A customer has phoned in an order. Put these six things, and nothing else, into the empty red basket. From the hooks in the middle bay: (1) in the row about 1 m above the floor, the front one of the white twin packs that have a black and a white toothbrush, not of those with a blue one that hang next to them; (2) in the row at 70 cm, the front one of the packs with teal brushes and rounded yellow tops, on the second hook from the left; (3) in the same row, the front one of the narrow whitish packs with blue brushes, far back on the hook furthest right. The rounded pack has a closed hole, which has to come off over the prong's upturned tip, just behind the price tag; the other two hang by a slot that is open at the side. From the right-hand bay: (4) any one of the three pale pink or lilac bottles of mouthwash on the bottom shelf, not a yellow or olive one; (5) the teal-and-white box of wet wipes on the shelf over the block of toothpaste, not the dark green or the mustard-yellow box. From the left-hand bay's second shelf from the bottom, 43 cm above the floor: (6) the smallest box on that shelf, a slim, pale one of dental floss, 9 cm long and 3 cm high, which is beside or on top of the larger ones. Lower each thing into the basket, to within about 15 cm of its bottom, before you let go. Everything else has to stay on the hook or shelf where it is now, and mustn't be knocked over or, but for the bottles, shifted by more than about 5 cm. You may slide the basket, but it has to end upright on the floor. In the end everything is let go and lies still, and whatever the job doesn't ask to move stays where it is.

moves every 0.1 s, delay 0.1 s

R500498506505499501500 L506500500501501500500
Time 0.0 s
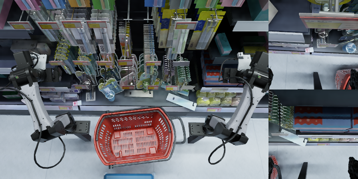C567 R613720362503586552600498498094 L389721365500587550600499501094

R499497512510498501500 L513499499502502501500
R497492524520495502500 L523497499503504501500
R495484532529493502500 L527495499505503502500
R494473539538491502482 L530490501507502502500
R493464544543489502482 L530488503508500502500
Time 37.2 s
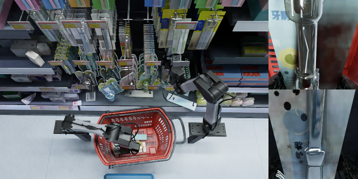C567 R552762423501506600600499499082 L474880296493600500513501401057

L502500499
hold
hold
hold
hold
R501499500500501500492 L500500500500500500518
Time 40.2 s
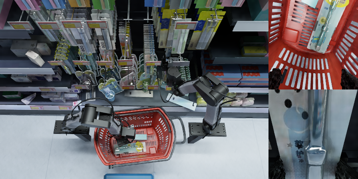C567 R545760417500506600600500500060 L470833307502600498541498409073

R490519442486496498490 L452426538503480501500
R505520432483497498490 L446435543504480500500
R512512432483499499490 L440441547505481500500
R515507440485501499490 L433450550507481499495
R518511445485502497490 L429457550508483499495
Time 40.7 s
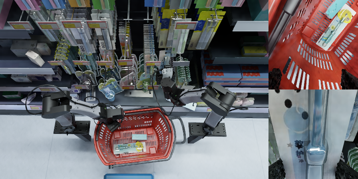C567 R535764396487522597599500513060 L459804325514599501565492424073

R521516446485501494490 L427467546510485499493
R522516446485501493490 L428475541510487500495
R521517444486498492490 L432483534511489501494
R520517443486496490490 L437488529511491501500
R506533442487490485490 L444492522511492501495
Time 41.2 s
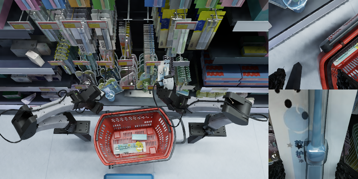C567 R534766374479540589598502522060 L436789348522595520584492446063

R492548442488485480490 L450493519510493500500
R480558441489480477490 L456495515510495499495
R473563440488477476490 L459495514511495498500
R469558440488476479490 L462495513512496498500
R467555440488476481490 L465494513513497498500
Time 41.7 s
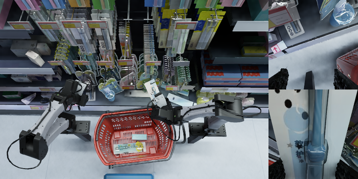C567 R526786350471561574586483548060 L414786359517591538594497466057

R468557439489476481490 L466494514515498498495
R469559439489475480490 L467493516517498498495
R471563441489474480490 L467490518521498499500
R472564443489474480490 L466486521524498500500
R474568446489473479490 L463483522527497501500
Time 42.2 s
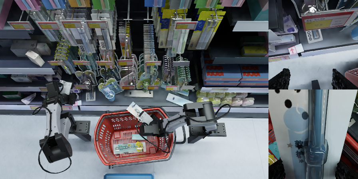C567 R512811328469580552562475575060 L396785362512585551599496483053

R474571448488472479490 L459480522529496502500
R477575452487472479490 L455474523533495504500
R482578456487472478490 L452471524535494505500
R488580460486472477490 L458467524534496507500
R494581463486471476490 L464464524531497509500
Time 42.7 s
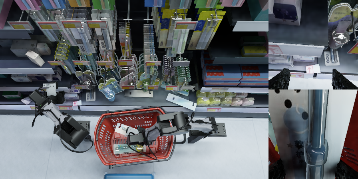C567 R497841311476593528530480593060 L377782367502566575600494503053

R503574469487473477490 L473464522526499510500
R511568475488475478490 L478467518522499508500
R518555481490478480490 L483472514518499506500
R520546486491482482490 L487478511515499505500
R522533491494486485490 L494483508511500504500
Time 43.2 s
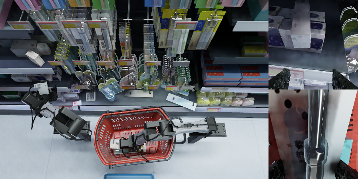C567 R490868300487599506498494600060 L367775373495548588600497507053

R522525494495489486490 L497486505508500504500
R523516497498493488490 L499488504507501503500
R522510499499495490490 L500490503506501503500
R522507501500497491490 L500491502505501502500
R521507502500498492490 L501493502505501502500
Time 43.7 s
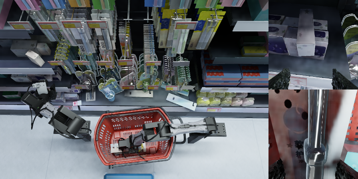C567 R490874298493600500489499599060 L366773374494543590600498507053

R520507502500498492490 L501493501504500502500
R520507502500498492490 L501494501503500502500
R518506502501499493490 L499495501
R514505502501499495490 L499498501
R507502501
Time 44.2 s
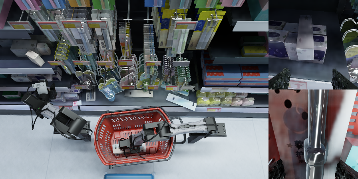C567 R494875298498600500487500599060 L366771374494540592600500507053

R503500500
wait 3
L501502499
hold
hold
R500500500500500500519
R500500500500500500519
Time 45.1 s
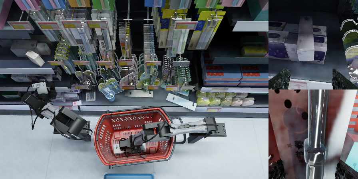C567 R495875298500600500486500599062 L366771374494539592600500507053

R501500500500500500513
hold
hold
hold
R503489504500502500500
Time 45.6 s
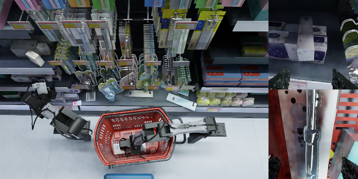C567 R495876298500600500486500599077 L366771374494539592600500507053

R505479507501504501500
R508454514502508502500
R495427518502511506500
R483403522503514511500
R480394526504516513500
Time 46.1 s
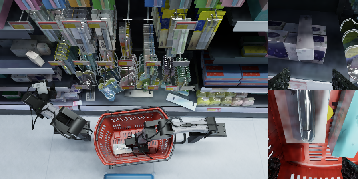C567 R510867302510599502491499600077 L366771374494540592600499507053

R495397531505518511500
R511403535506518507500
R526410539506519505500
R532413541506519504500
R541419544506520504500
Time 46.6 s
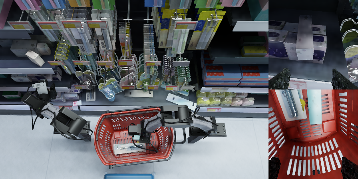C567 R513830313500600504511496599077 L366771374494540592600499507053

R547424546506520505500
R559436549505521504500
R566445550504522504500
R573459550504522504500
R577469548504522505500
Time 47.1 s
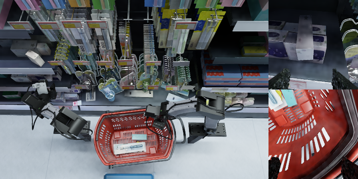C567 R536805330496600507538496592077 L366771374494540592600499507053

R578479543504520505506
R577485540504518505506
R570490533504515505506
R564493526504513504500
R557495518504510504500
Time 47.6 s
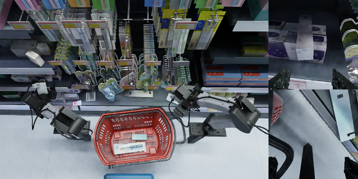C567 R569799346494599513569495572085 L366771374494540592600499507053

R552496514504508504500
R549496511505507504500
R545496510506506504500
R543496508507505503500
R541496508508504503500
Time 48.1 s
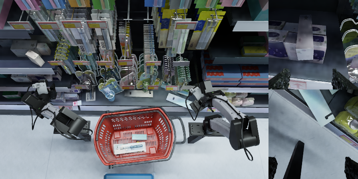C567 R594799351495598519584494553085 L366771374494540592600499507053

R540497508509504503506 L498501503
R540497509510504503506 L497501505501499500500
R542496511512504502500 L495503509503498500500
R545496515514504502500 L493502512505497501500
R552499519517504501500 L491499515507497503500
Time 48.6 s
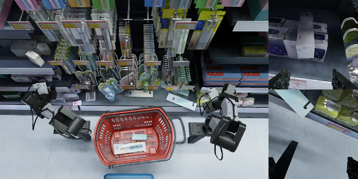C567 R613799349496597524594495535091 L366773375493540591600497508053

R559500522519504500500 L488494517509496505500
R573501528524504498500 L487490517509496506500
R586500534528504496500 L487487518510496507500
R596503536531504493500 L487485517510497507500
R598506534531503491500 L488486516509497506500
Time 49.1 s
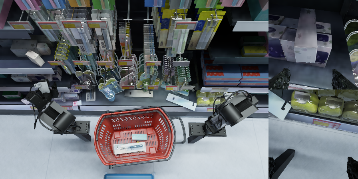C567 R634807348490593536599504515091 L366777379491537593599495511053

R598512529531503491500 L489486516509497506500
R597516526530503492500 L491486516509498506500
R597520524529503493500 L492488514508498506500
R595523522529503494500 L492487513508498506500
R585520520526503496500 L493486512508499506500
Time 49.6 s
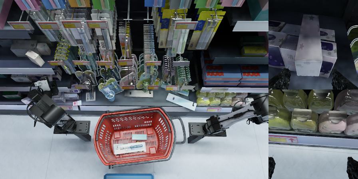C567 R669821352496579561600502504091 L364777383489532594599496513053

R574518518524502498500 L494487512507499505500
R557511516521501499500 L494488511507499504500
R544507514518501500500 L495488510506499504500
R527503510515501502500 L495489509506499504500
R519500508512501503500 L495488508506499504500
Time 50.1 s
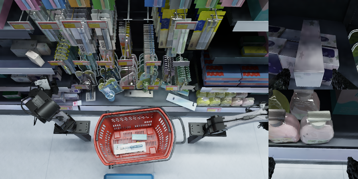C567 R695833355501565576600499500091 L363777386489529595599496512053

R512496506509500503500 L495490507505499504500
R507493505507500503500 L496490506504499503500
R504492504506500502500 L497490505504500503500
R503493503506500502500 L497491505504500503500
R503493503505500501500 L497491505504500503500
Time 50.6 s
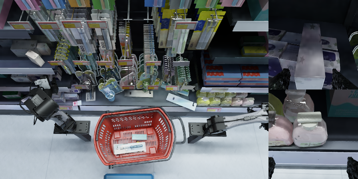C567 R698834356500561579600500499091 L363776387488527596599497513053

R504494503505500501500 L497492504503500503500
R503495502504500500500 L498493503502500502500
R502497502503500500500 L498495502
L498496502
L498496502
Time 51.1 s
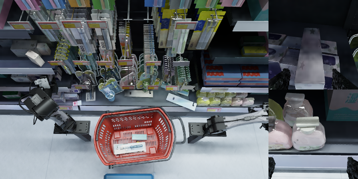C567 R699833357500557582600501499091 L363775388488525596599498513053

L498497501
L498497501
L499498501
hold
hold
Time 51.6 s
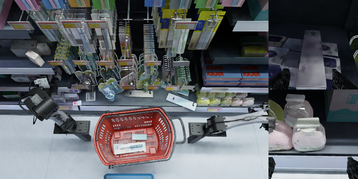C567 R698833357500557582600501499091 L362774388488524596599499513053

hold
L500499500500500500495
L500500500500500500495
L500500500500500500490
L500501500500500500490
L500501500500500500490
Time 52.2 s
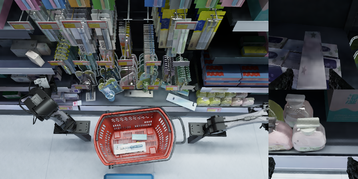C567 R698833357500557582600501499091 L362774388488524596599499513043

L500501500500500500490
L500501500500500500490
L500501500500500500490
L500501500500500500490
L500501499500500500490
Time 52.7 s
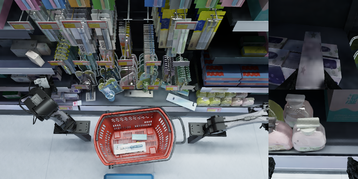C567 R698833357500557582600501499091 L362774388488524596599499513026

L500501499500500500490
L501501500500500500495
L501501499500500500495
L501501499500500499495
L501501499500500499505
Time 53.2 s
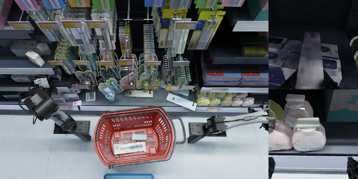C567 R698833357500557582600501499091 L362774388488523596599499513025

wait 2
L501500496499501500500
L501498493498501499500
L504496488496503499500
L506494483495506499500
L510497480493509498500
L513501480491511497500
L515503481489512495500
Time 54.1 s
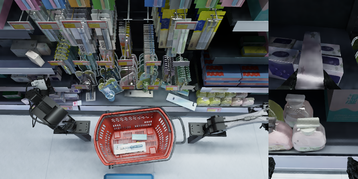C567 R698833357500557582600501499091 L360770383486525596599502514025

L517504481489513495500
L519504480489513494500
L521505479489513494500
L523503479489514494500
L524500478489514494500
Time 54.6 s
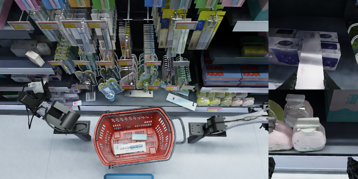C567 R698833357500557582600501499091 L360769375492537593600503507025

L526498477489514494500
L530497477490515494500
L544497478487517493500
L557497479484519492500
L580498480477523491500
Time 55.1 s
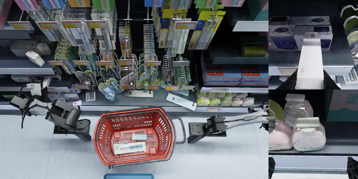C567 R699833357500557582600501499091 L362768367501552586600505496025

L597499479471526491500
L602502478469527490500
L593508473469523488500
L579513470470517487500
L569513470471514489500
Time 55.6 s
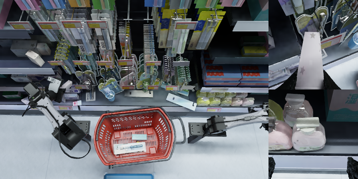C567 R699833357500557582600501499091 L394767364528573562590502457025

L562511470474513491500
L556510470477512493500
L552510468479511494500
L550512466480511495500
L549517462480511497500
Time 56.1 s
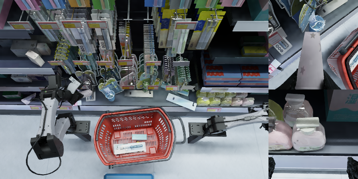C567 R699833357500557582600501499091 L419771356546583531574484434025

L547522462481511498500
L545525462482510500500
L543526464484510501500
L544531463486511504500
L545534462488511505500
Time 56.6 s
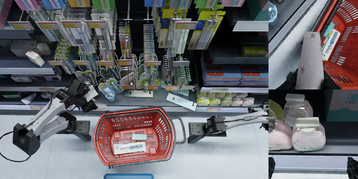C567 R699833357500557582600501499091 L439780340550587500554470421025

L546543461491512507500
L547550463494511508500
L544557467499510508500
L542560471504509506500
R500505509 L538561479508508503500
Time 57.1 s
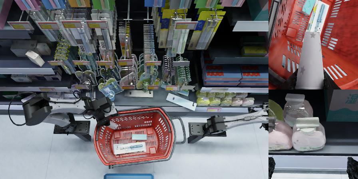C567 R699833357500557582600501499091 L455801320530593478537467413025

R500510519 L535563484510507502500
R500517529 L530566490512507500500
R499523539 L531566494514507498500
R501523539 L531568500515507495500
R504521535 L528570503515507494500
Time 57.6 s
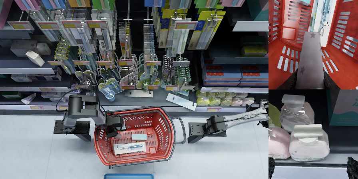C567 R698838365498557582600502501091 L461832310517597485526481405025

R507520525500503500500 L521568507515506494500
R508521518500503499500 L516565509514507494500
R507521512 L513555510512507494500
R506520509 L509548510510507494500
R506515508 L506536509509507496500
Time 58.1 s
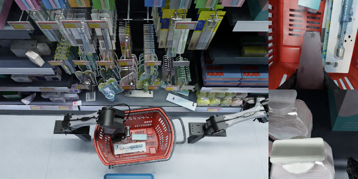C567 R699847374499557582600502500091 L466860311521598497519493402025

R506511507 L502528507507506498500
R504506505 L499516505506505500500
R503503504 L496508504504504501500
R502502503 L492504503504504503500
R502502503 L490504502503504504500
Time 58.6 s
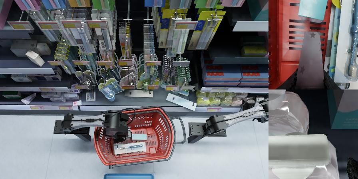C567 R700850375499557582600502499091 L470868313528596501516496401025

R502502503 L488505502503503505500
R502502502 L487505502503503505500
R501502502 L488505501502503505500
L489504501501502505500
L491503501501501504500
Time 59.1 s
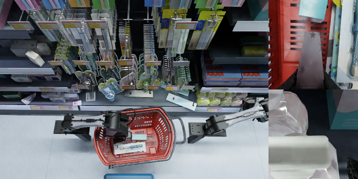C567 R701850376500557582600502499091 L469869313528596502513499401025

L492502500500500504500
L494502500
L496501500
L498500500
hold
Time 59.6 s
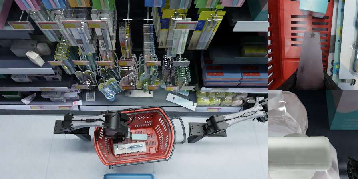C567 R701850376500557582600501499091 L468869313525597503513500401025

hold
hold
hold
R500500500500500501492 L502499500500500499517
R500500500500500501492 L501499500500500499517
R500500500500500501484 L501499500500500499512
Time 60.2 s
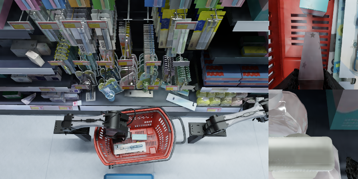C567 R701850376500557582600501499086 L467869313524597503513500401035

R500499500500500501484
R499499500500500501484
R499499500500500501484
R500499500500500501492
R499499500500500501492
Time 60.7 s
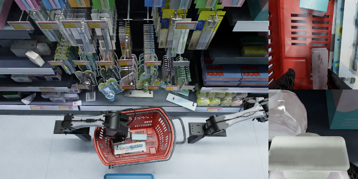C567 R701851376500558582600501499073 L467869313524597503513500401041

R499499500500500500492
hold
L502500500
hold
hold
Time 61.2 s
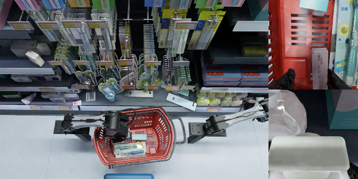C567 R701851376500558582600501499073 L467869313524597503513500401041

hold
R499488497 L501489499500499500500
R499477495 L501478498500498501500
R499466475 L500457499501496503500
R505454456 L501440499501494504500
R497442445499496497490 L497428503501492506500
R485434442498493495490 L488425507501490508500
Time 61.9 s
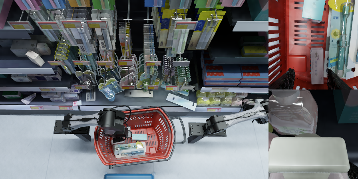C567 R697846369498559581600505499074 L470856313526596503514499401041

R455437455493487496490 L477426511500489510500
R430442476490481496490 L468428514500488511500
R415447490488477497490 L464430518500488510500
R412449493488476498490 L460431519499488509500
R415452492487476497490 L455432523500488508500
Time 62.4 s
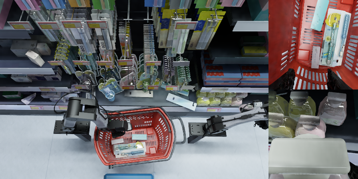C567 R676826355488568572599504512073 L472822316529596505524498403041

R416454490487477497490 L452433525499488508500
R412459491486477499490 L447433529500489507500
R409463491486477500490 L444433531500490506500
R407467492485477501490 L445430529501492503500
R405470491485478502490 L447428525501494500500
